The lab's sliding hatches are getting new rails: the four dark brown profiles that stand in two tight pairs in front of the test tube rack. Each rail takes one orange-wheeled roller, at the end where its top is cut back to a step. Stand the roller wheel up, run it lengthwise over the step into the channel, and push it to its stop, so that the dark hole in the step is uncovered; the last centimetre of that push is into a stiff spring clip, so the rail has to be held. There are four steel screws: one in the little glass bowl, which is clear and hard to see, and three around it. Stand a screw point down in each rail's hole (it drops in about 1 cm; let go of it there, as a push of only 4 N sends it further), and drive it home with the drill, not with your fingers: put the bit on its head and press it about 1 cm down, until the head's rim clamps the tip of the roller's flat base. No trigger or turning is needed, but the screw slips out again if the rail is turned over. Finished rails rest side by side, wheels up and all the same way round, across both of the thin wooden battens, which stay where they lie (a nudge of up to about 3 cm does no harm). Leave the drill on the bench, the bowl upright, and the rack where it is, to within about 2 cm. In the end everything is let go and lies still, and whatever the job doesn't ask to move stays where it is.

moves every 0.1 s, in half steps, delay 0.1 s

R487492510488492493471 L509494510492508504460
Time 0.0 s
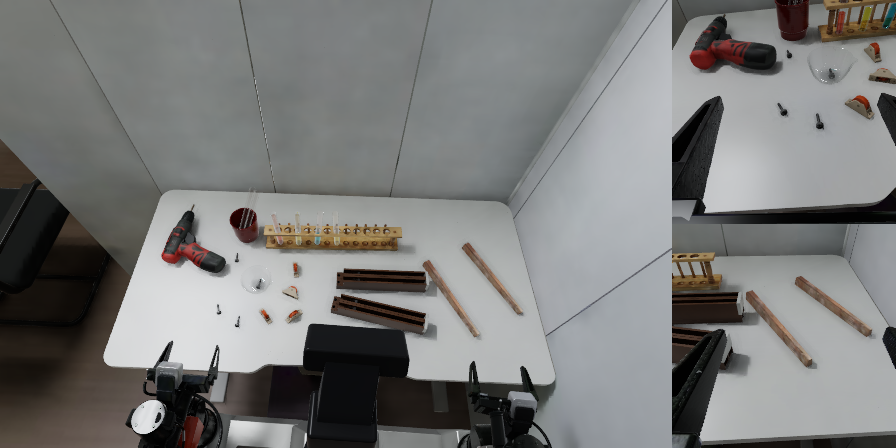C556 R586712299514510599599495487094 L423717315508516598599506491095

R477484518477484484471 L520490519482514506460
R474478525471480481483 L527492527476518506460
R470480530470478483500 L528496531475518508467
R466484534473476483500 L532502534474520510480
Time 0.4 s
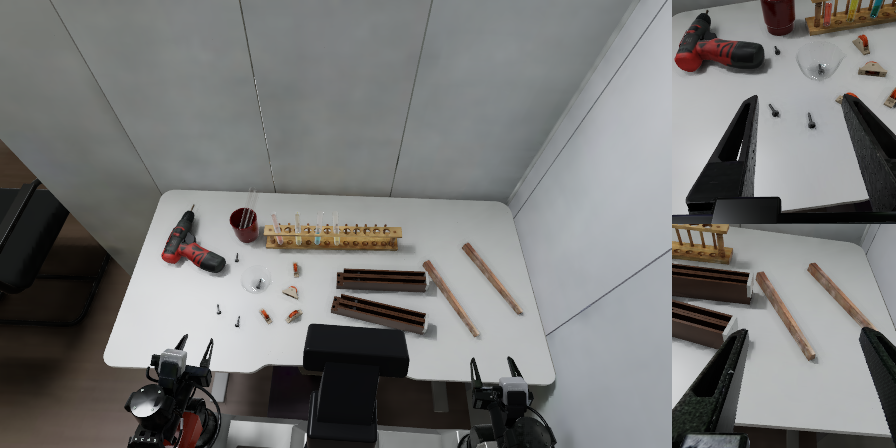C556 R582710303504524597599483500066 L427715318516525595598508481044

R469486537473476483500 L529502537472518508492
R471490538472478484500 L531508538474516507500
R464492543473474485500 L536510538475518508500
R463498545473472485500 L547518537474524510500
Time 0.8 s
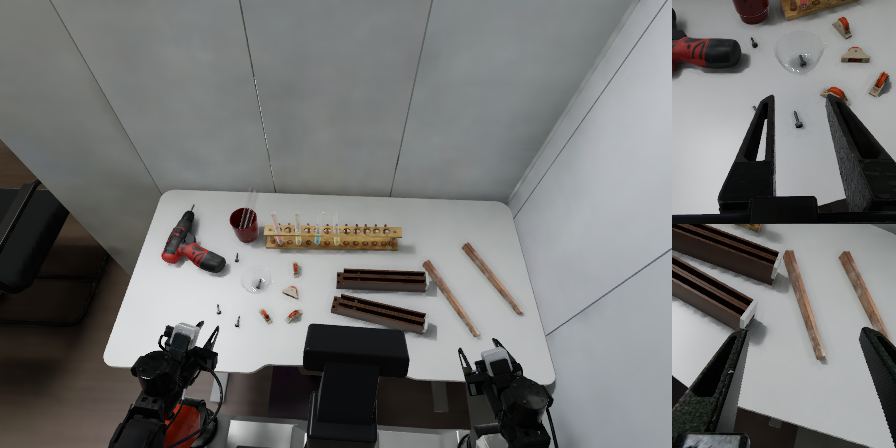C556 R575708310492543590594473521066 L432714325525540588595510469030

R464502546473472485500 L545522540475522511500
R465506549475474487500 L545530540475522511500
R462510552476472488500 L546534538477522509500
R458518551475468490500 L549540538477520509500
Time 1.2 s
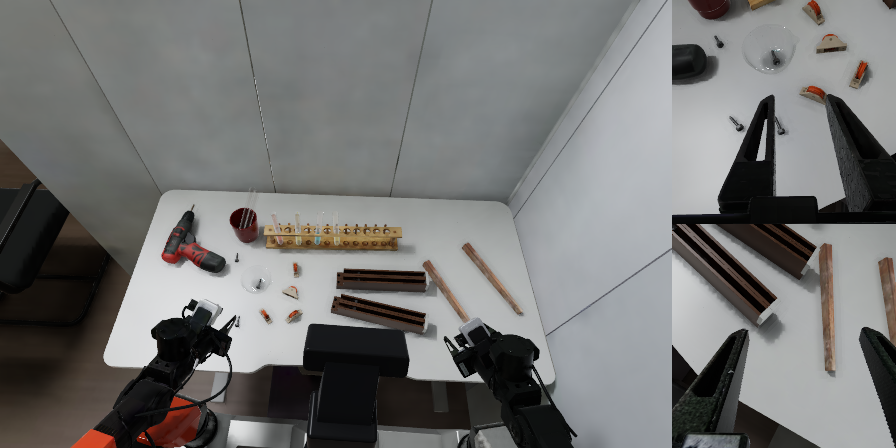C556 R568709319480560578584469545066 L441717332534553578588510454030

R459524552475470490500 L550544537475520511500
R458532551476470491500 L553550533477522512500
R456536549475470492500 L553554531478522511500
R473524532483482496500 L534542515484514507500
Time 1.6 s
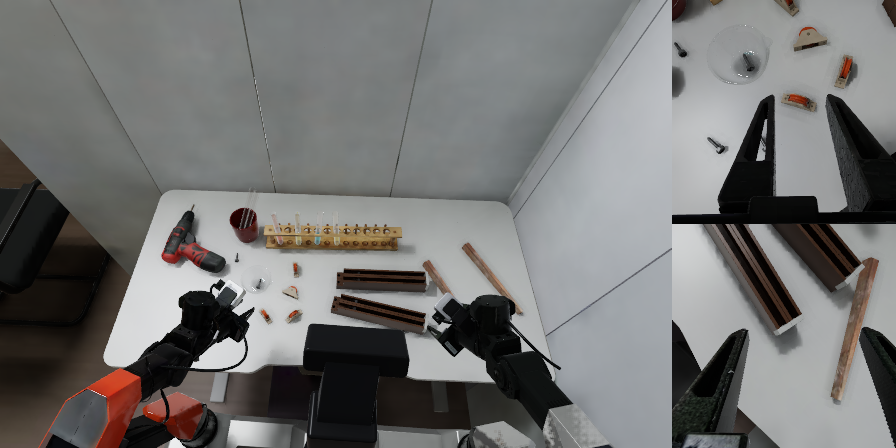C556 R559714328469573560569473568066 L450723339540564565581508442030

R474526531487482497500 L534544513484512507500
R465534533484474497500 L543550515484516507500
R470532530484482497500 L535544511486514507500
R471536528486482498500 L532550506486514507500
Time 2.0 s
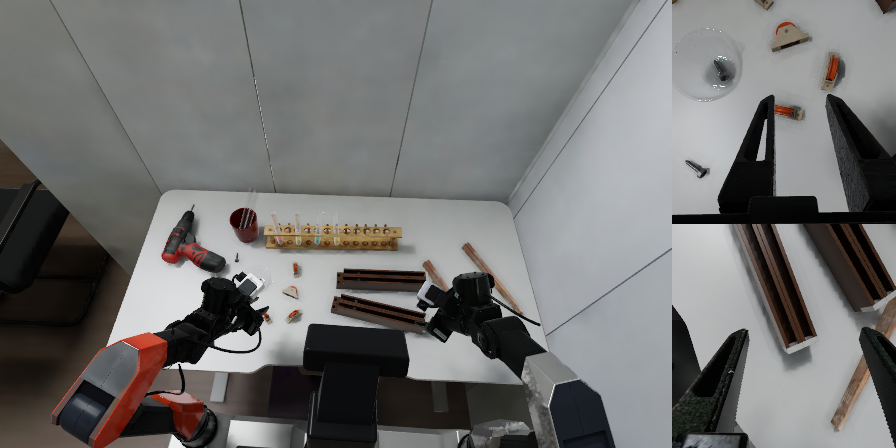C556 R553721334462580546557481580066 L457731343543571555575506434030

R464542530486474498500 L539552506486516507500
R470542527486480498500 L535548505486514507500
R471548523484480500500 L530550501486512507500
R469546521486478501500 L527548502489512507500
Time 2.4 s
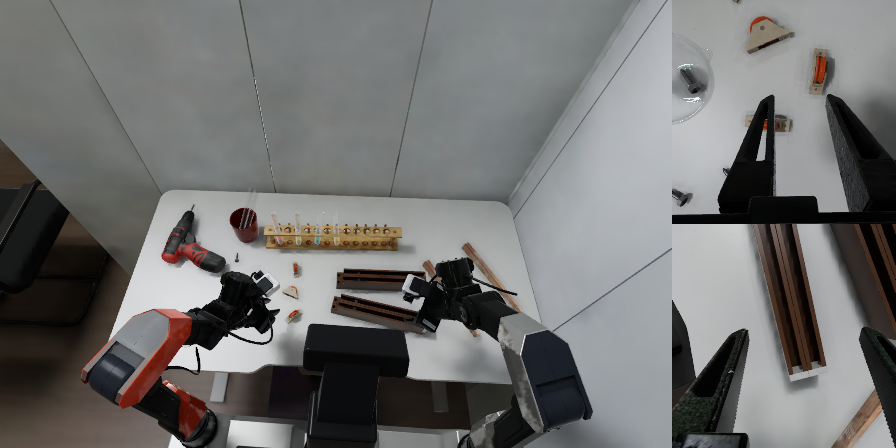C556 R547729339457584532543488589066 L463739344544577546569503428030

R472550521486482498500 L527546499491512505500
R480532515491488498500 L518532497492508504500
R485524508494492501500 L513528497495506503500
R488522508496492502500 L510524498496506502500
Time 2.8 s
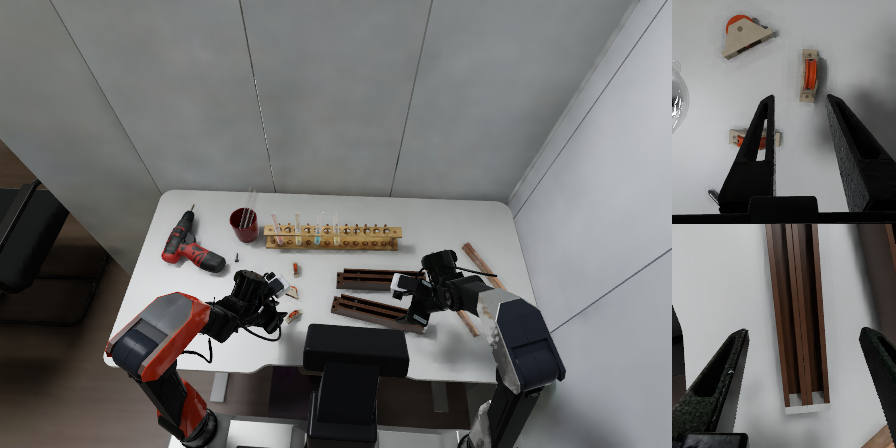C556 R543737341454587520533496594066 L467745345545580540565502424030

R491524505496494502500 L509524495496506502500
R492520506497496500500 L507520495
R493516505500496500500 L505516497
R492514504500496500500 L505516497497504503500
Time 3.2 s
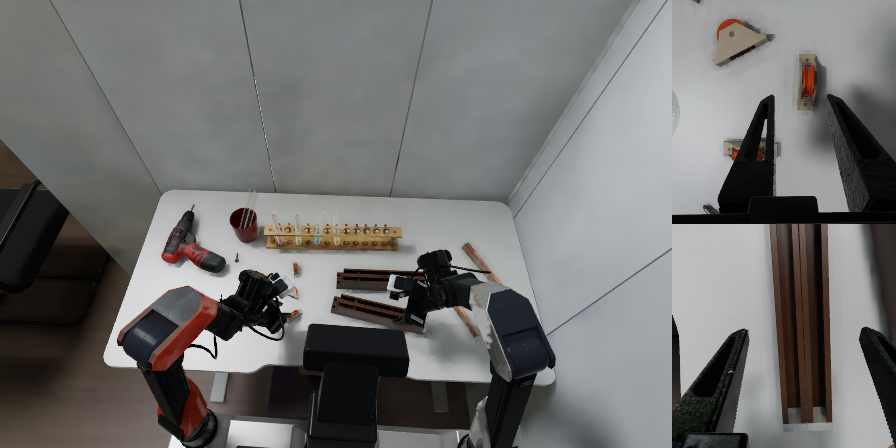C556 R541742342453587516530499596066 L469748345545580538563501423030

R492512504499496502500 L505516494
R492514504497496500500 L504514495
R495514506497496500500 L504514495497502500500
R496506505 L503510497
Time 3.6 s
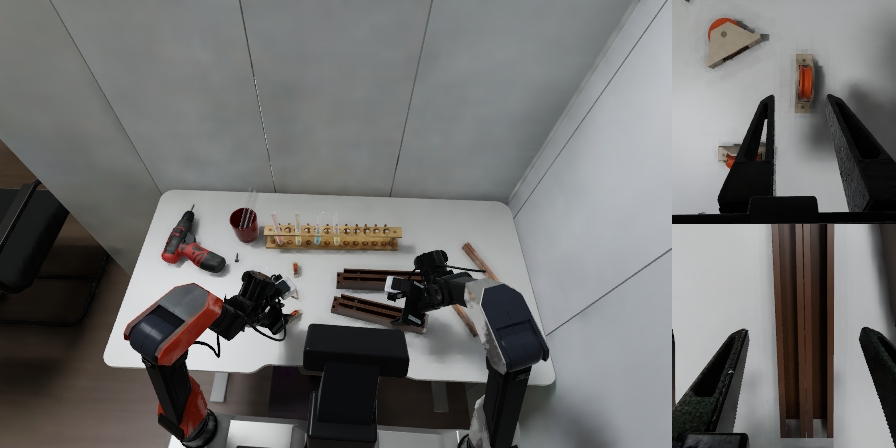C556 R540745342452587513527501596066 L470750345545581537562501422030

R497500503 L501506496
L501502496
R500496503 L501502496
R500496503 L501502496
R500498503 L501502496
R499498504 L501502496
R499496504 L501502496
R500496503 L501502496
L501502496
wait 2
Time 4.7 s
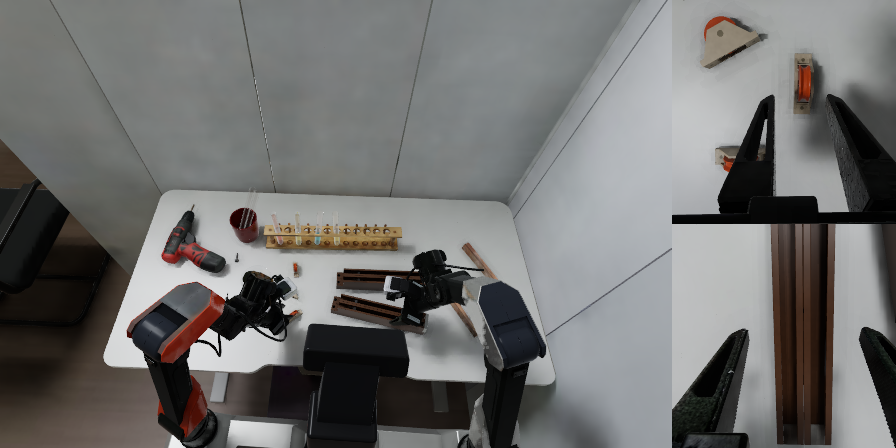C556 R539745343452587512526501597066 L470751345545581536562500422030

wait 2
R499512502 L501514498500504500500
R499524502 L504526495500506500500
R501538498 L499536494
R501542496 L499536494497502503500
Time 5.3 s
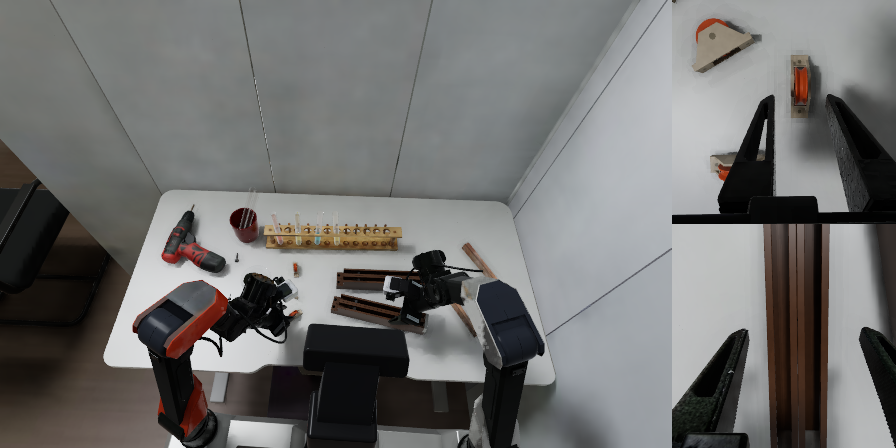C556 R539747344451586513526500597066 L471754345547581536560501420030

R501532496 L498526496
R501526496 L500520497
R501524496 L500514500
R499524494 L498514499
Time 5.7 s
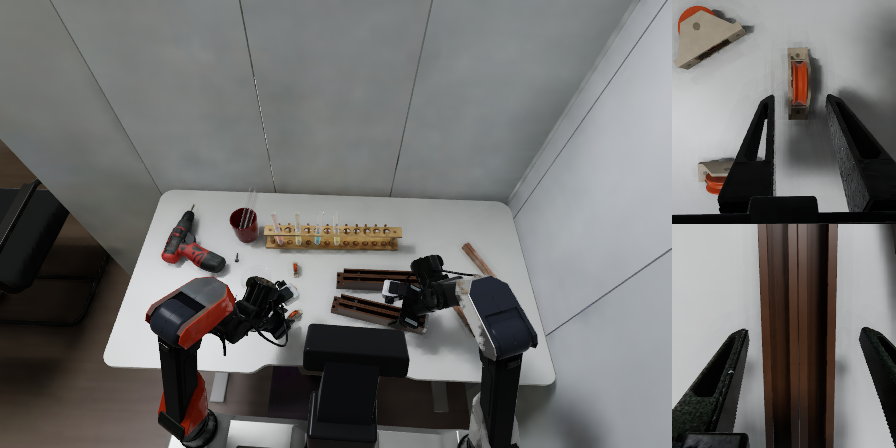C556 R539753344452586513526500597066 L471758344546581535560500420030

R499522494 L497512500
R501518496 L497510500
R501518496 L497512500
R500520497 L497512500
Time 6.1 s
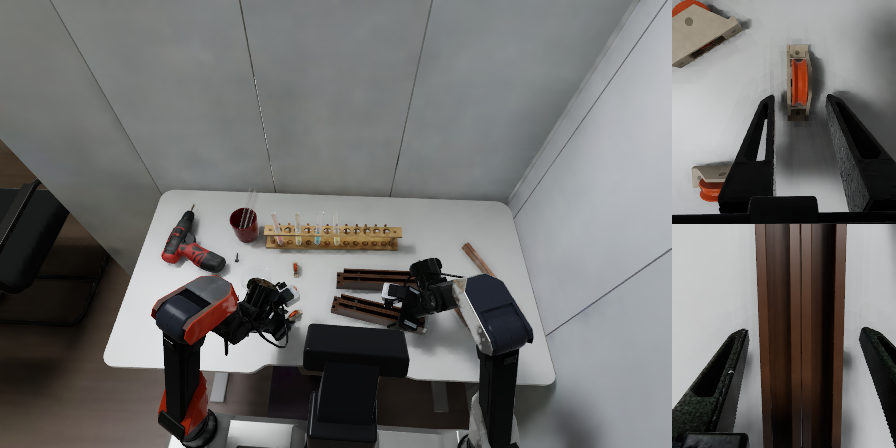C556 R539756344452587513526500597066 L471760344546582535559500420030

R500516497 L497510500
R501510496 L499506502
R501504496
R500504497
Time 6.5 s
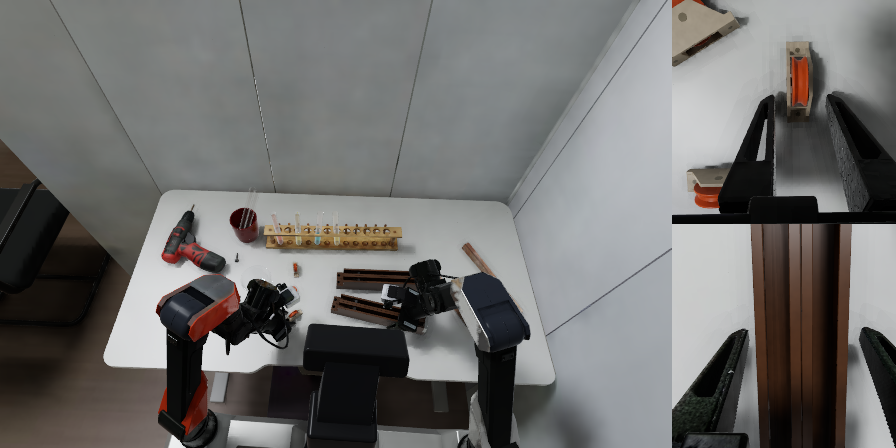C556 R539758344452587513526500597066 L471762344546582534559500420030

R500502497
R500502497
R500502497
R500502497
R500502497
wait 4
R500500500500498500460 L500500500500502500470
R500498500500498500460 L500500500500500500470
R500498503500500500460 L500474500500502500484
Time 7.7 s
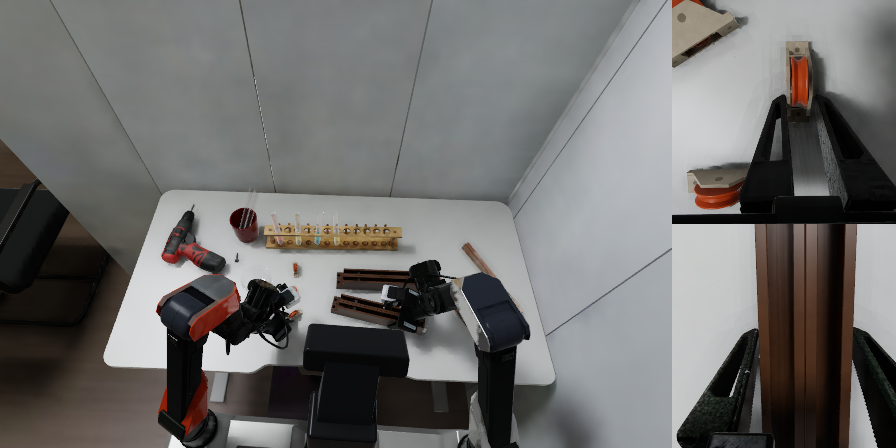C556 R539758343452587512525501597047 L471762344546582534559501419015

R500498503500500500460 L500448500500504500488
R500498503500500500460 L508444506501518498488
R500498503501500498460 L519450521505530494488
R498498496 L521466528503532497490
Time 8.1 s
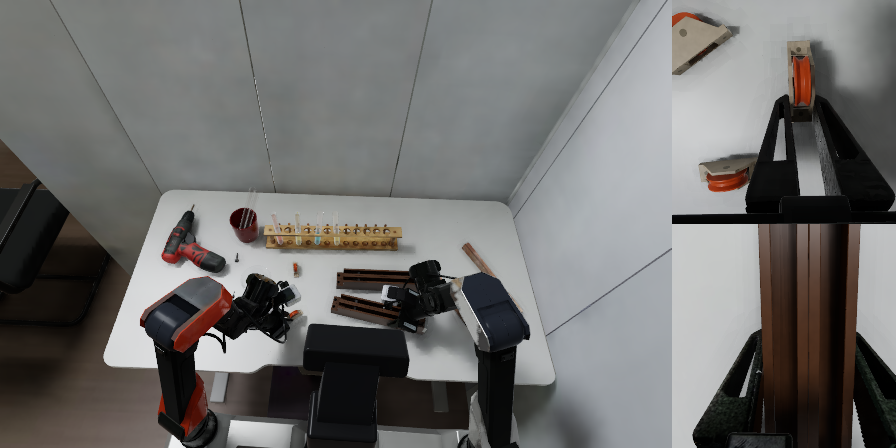C556 R539758343452587512525501597042 L472756343549583528550500413013

R496498489 L521478528501534498490
R494498485 L524484528501534498490
R494498482 L522494526497532500490
R494498482 L524498525497534500490
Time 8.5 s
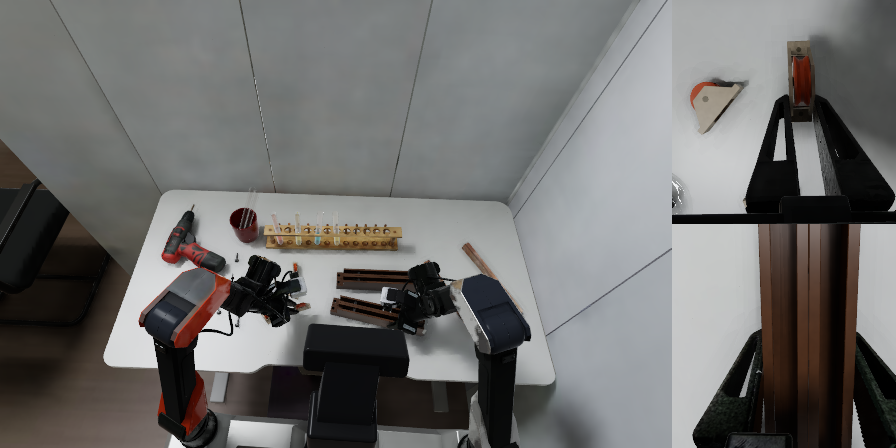C556 R539758342452587513525500597042 L477751347555582515525501403013

R494498482 L524500525497534500490
R494498482 L525504523497534500490
R494498482 L528504523497534500490
R496498486 L529508519497536500490
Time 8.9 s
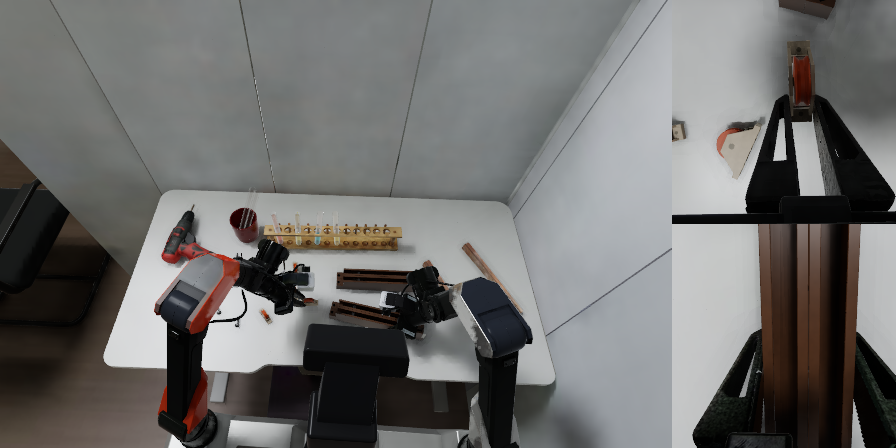C556 R538758339452587513525500597042 L482750351557582500498501400013

R498498490 L528510513497534500490
R499498494 L520510507497520500490
L518510500497508500490
R500498500 L519508495497506500490
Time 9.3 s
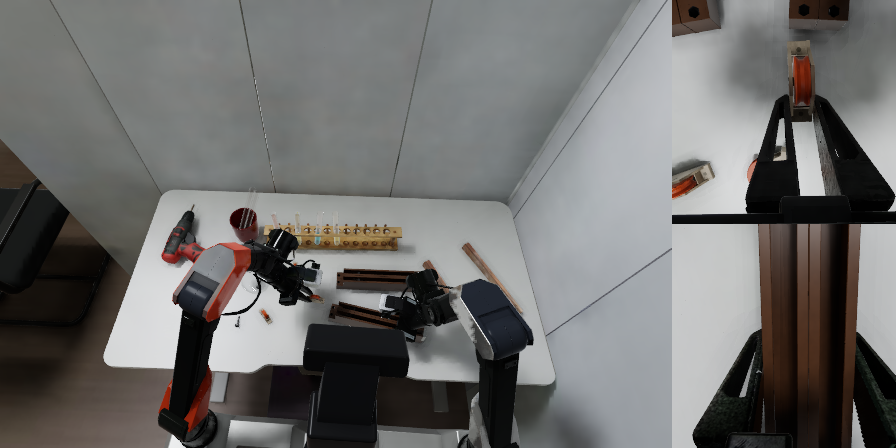C556 R538758337452587512526500597042 L486751354556582490480501402013

L521504494497506500490
L518504494497506500490
L516506493500506500490
R500498503 L518506494
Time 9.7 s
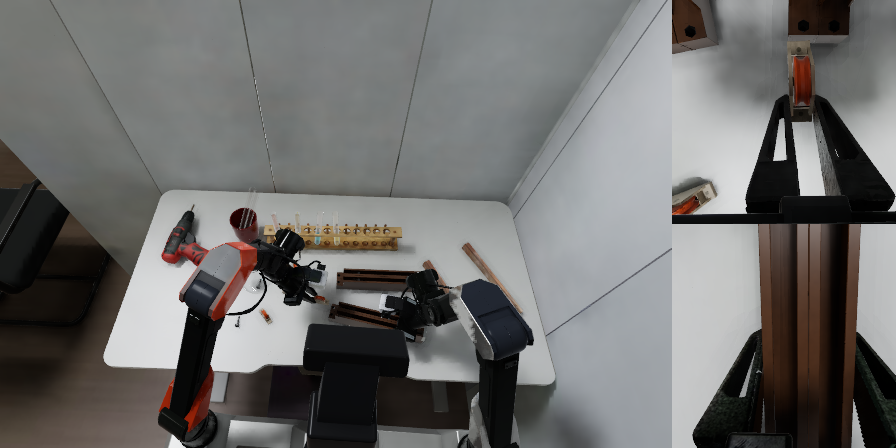C556 R538758337452587512526500597042 L489752353555582487477500403013

L515504494500504500490
L510502498
hold
hold
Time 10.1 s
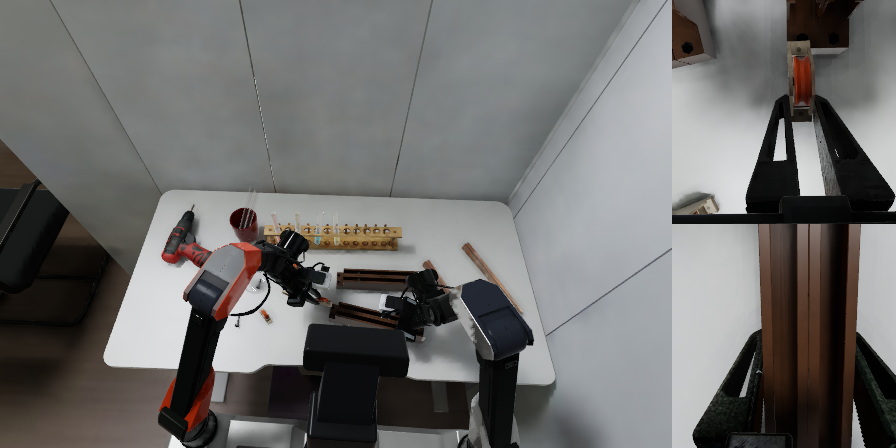C556 R538758337452587512525500597042 L491753353555582486475501403013

hold
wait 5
L508508494500502503490
L517516488503504505490
L517514488
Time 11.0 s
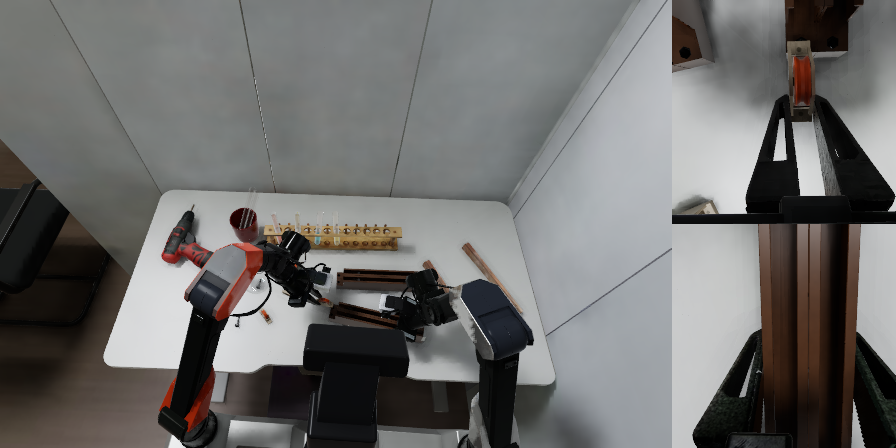C556 R538758337452587512525500597042 L492754352554583486474501404013

L514508493
L507504498
L506504499
L511504499
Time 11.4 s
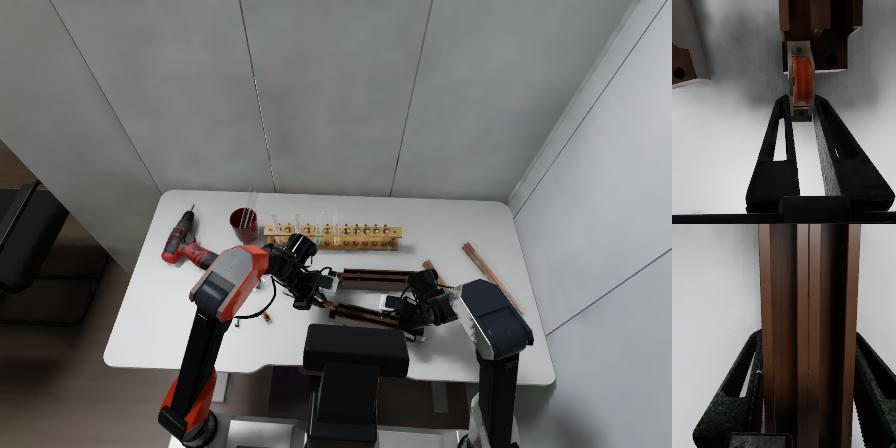C556 R538758337452587512525500597042 L495755351554583486472501404013

L515504497
L518504494
L519504495
L517504496
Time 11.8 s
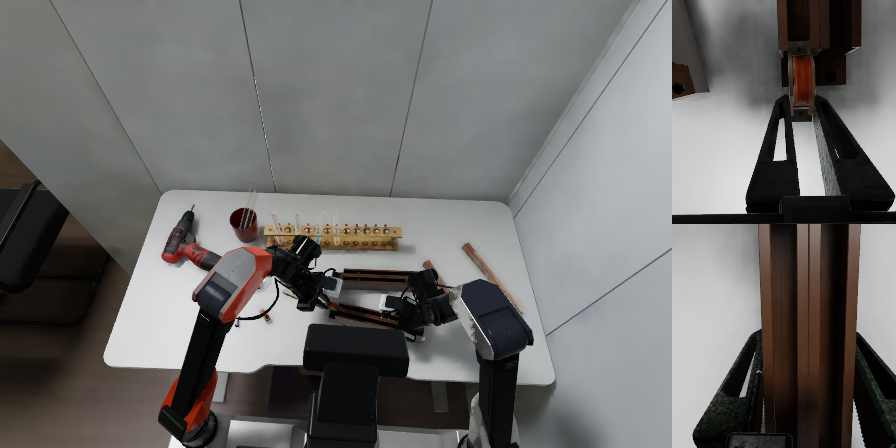C556 R538758337452587512525500597042 L497755350554583486473501404013

L517504496
L514502496
L515502497
L514502496
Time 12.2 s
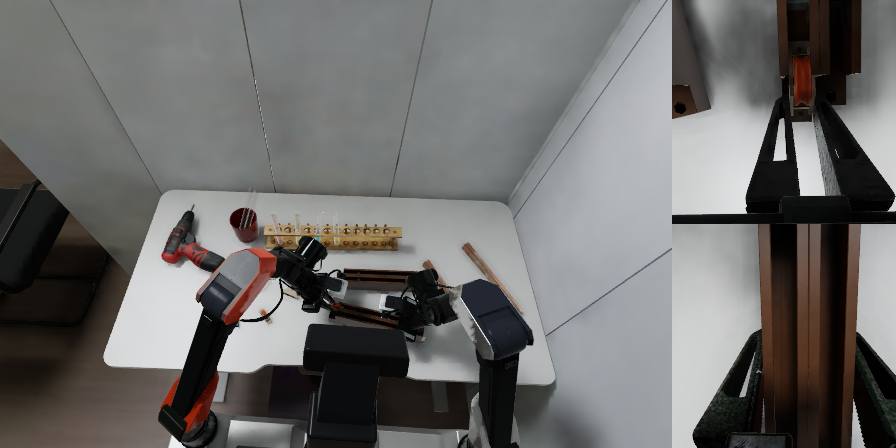C556 R538758337452587512525500597042 L500755349553583486473501404013

L510502498
hold
hold
hold
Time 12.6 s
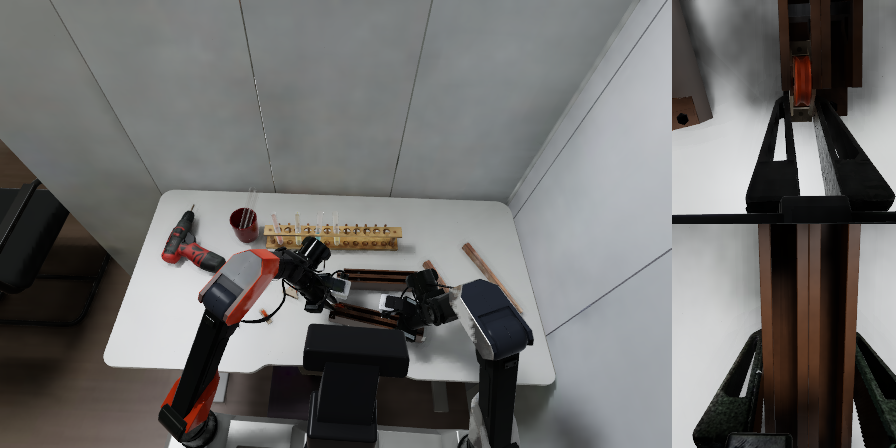C556 R538758337452587512525500597042 L502755349553583486473501404013

hold
L498502499500500500514
L498502499500500500514
L500502500500500500511
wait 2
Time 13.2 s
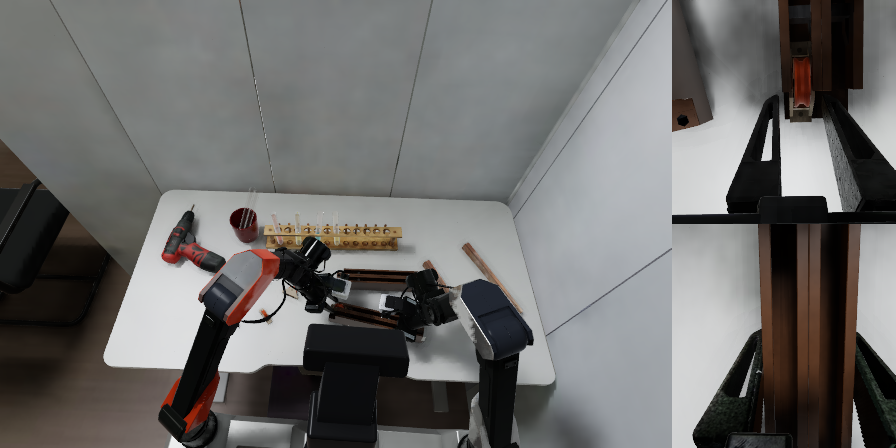C556 R538758337452587512525500597042 L502755349553583486473501404025

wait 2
L491496505500498497500
L484494507
L481494507
L480492509498496499500
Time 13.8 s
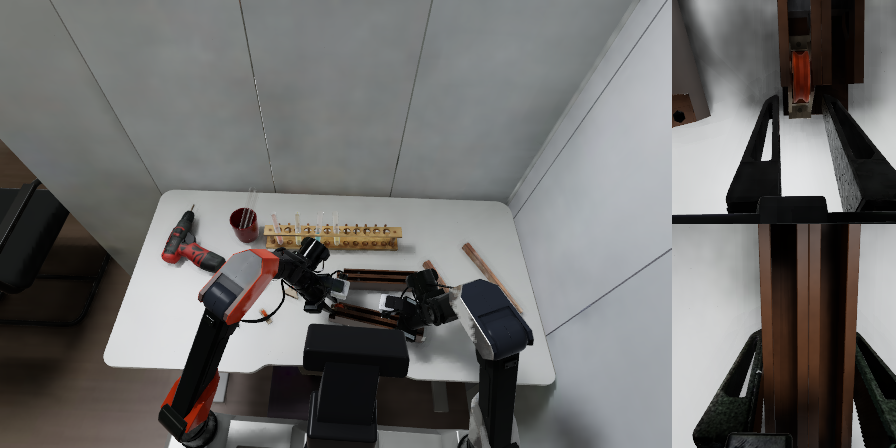C556 R538758337452587512525500597042 L501756349554583486473501404025

L481492507
L481492507497498497500
L482492506
L486494507
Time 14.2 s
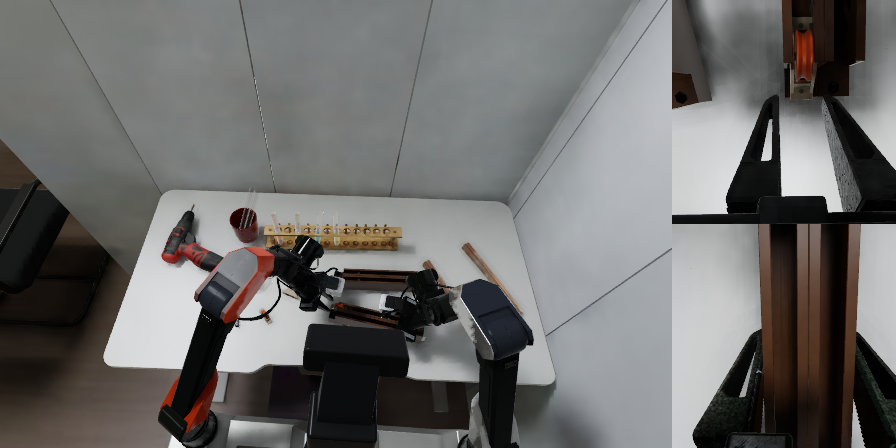C556 R538758337452587512525500597042 L498755350555582485474500403025

L492494504
L496496502
L496496502
L496496502
L496496502
L496496502
L497496503
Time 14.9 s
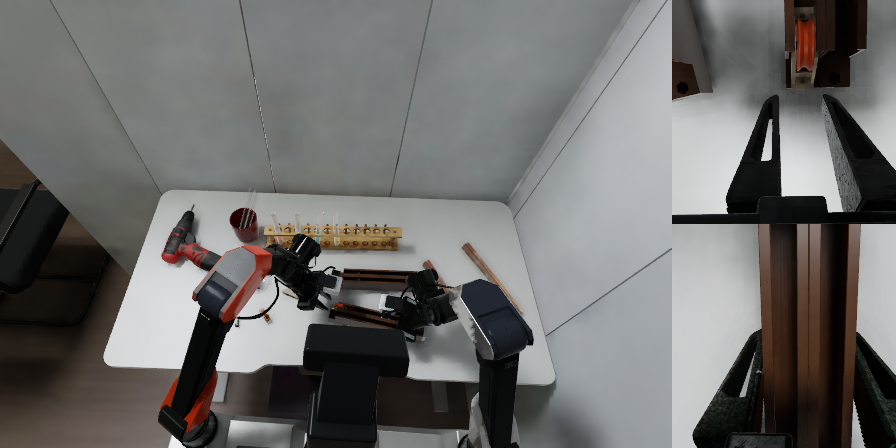C556 R538758337452587512525500597042 L497755351555582485474500403025

hold
hold
hold
L500498500501500498474
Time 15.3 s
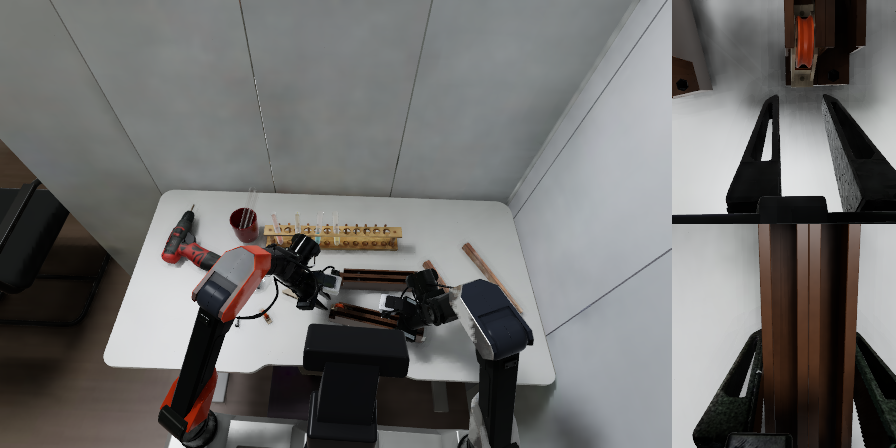C556 R538758337452587512525500597042 L497755351555582485474500403025

L500500500501498498474
L500500500500498500487
hold
hold
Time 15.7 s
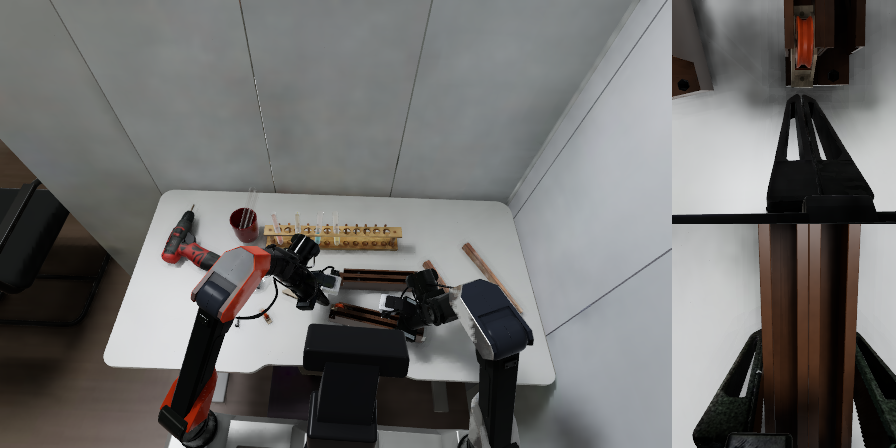C556 R538758337452587512525500597042 L497755351555582486475500403000

hold
L513506497
L524510494
R497498500 L532508490501504498500
R496498502500500503490 L531506487500506497500
R495496503502498504490 L532502490501504496500
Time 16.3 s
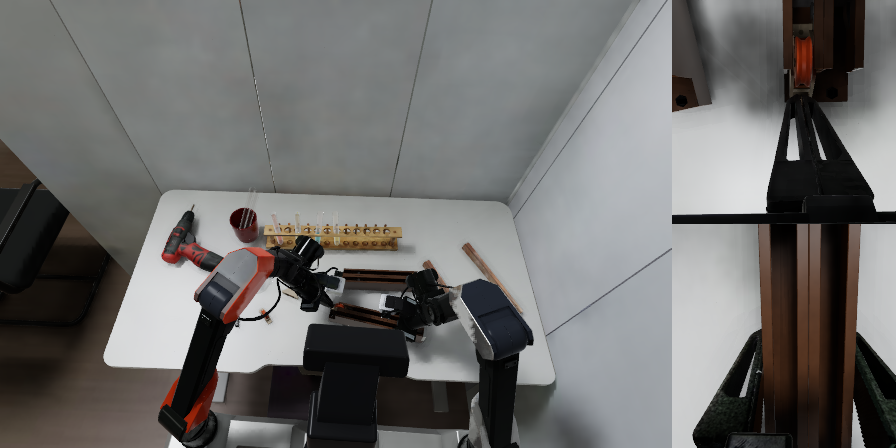C556 R538758337452587512525500597042 L500755350556582485475500403000

R491494505503498505490 L532500490499504494500
R488492505505498507490 L536500485501506493500
R484490507505496507490 L538500482501508493500
R484490507505496507490 L526502485500506497500
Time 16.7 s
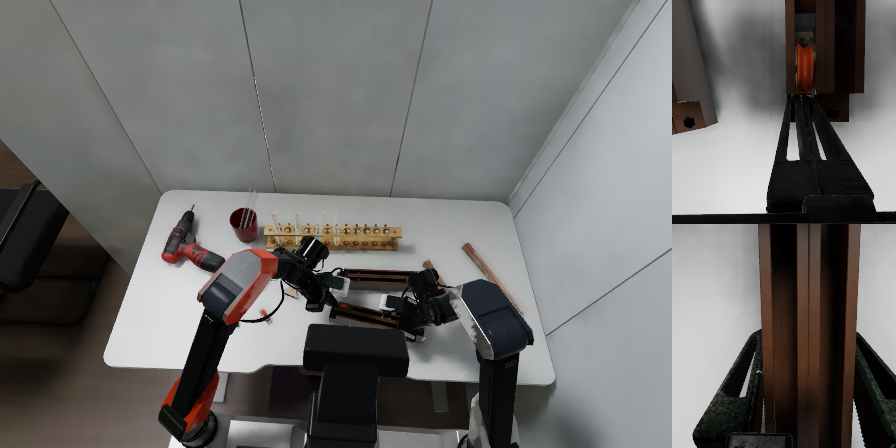C556 R538758337452587512525501597042 L503754349558581486475501403000

R484490507505496507490 L520504485498506496500
R492494504502498504490 L506506492499504502500
R497498500502500501490 L495510496499502504500
R498498499 L493510496
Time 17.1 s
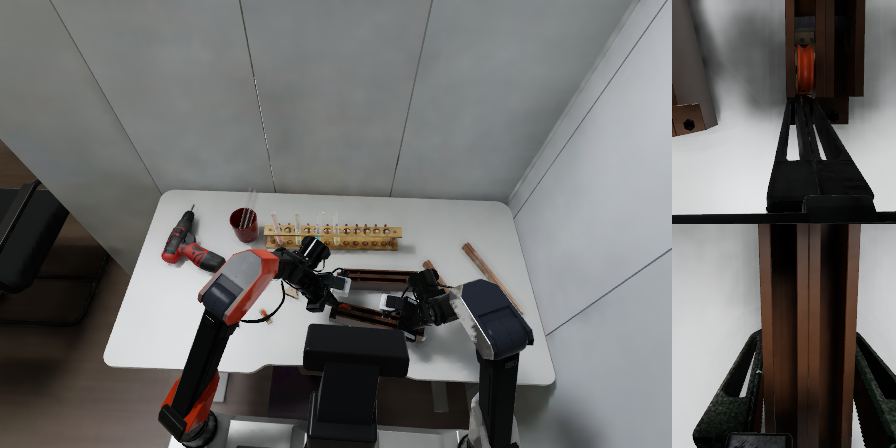C556 R538758337452587512525501597042 L504754349557581486475501403000

L487508500
R497498500500500500490 L483506502500500503500
L481504505
R498500499 L481502505
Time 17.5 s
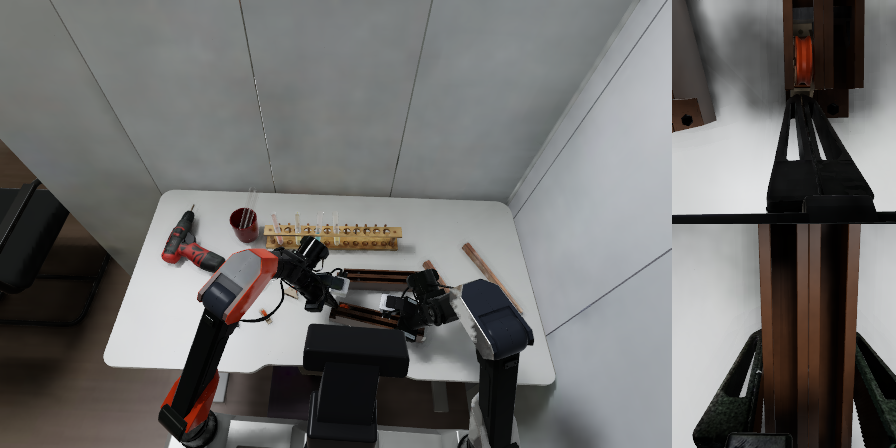C556 R538758337452587512525500597042 L502755350556581485474501403000

L482500506
L483498504
L486500504
L493500502
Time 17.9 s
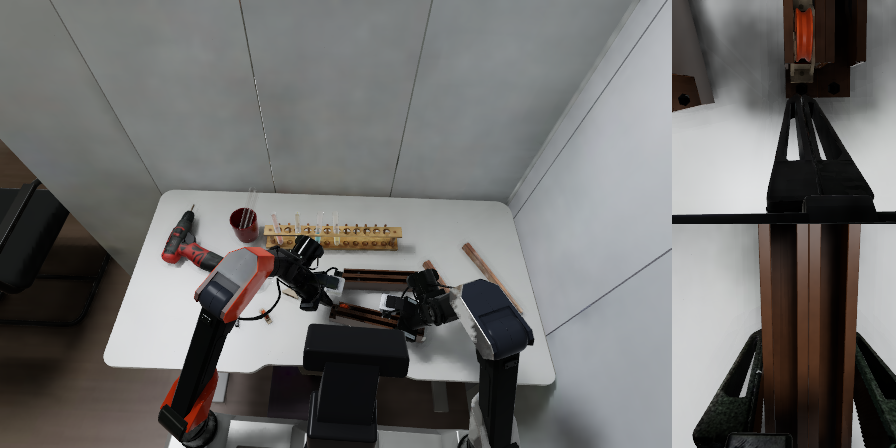C556 R538758337452587512525500597042 L499755351556582486474501403000

hold
hold
hold
L473484504499504502530
L447468508500508503530
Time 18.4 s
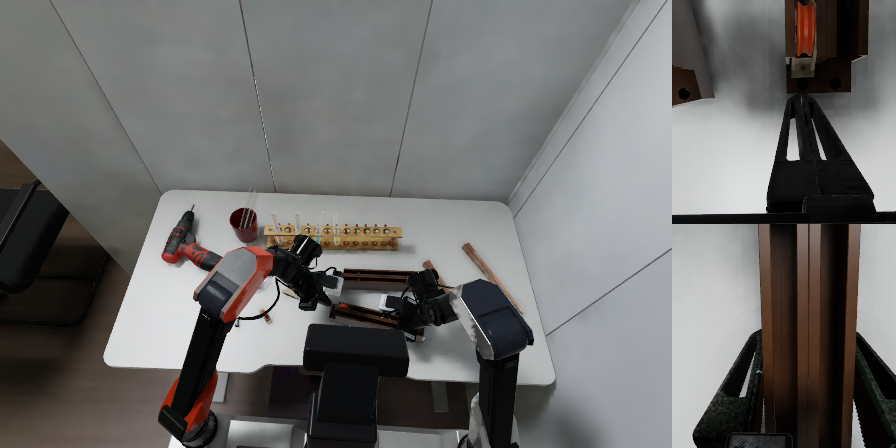C556 R538758337452587512525500597042 L497755350555582485473500404004

L432464513503516503521
L430466512506524502505
L445478509503518503500
L442484507503520505500
